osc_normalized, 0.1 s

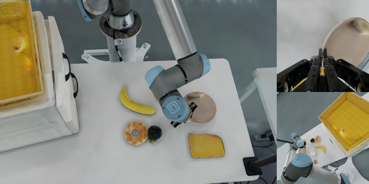R 410 522 75, -37 19 -91, -82 39 42, 6. Camera 830 466 999, -42 -17 -89, -42 91 3

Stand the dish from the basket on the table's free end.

[-0.051, 0.015, -0.040, -0.001, 0.000, 0.025, 1.00]
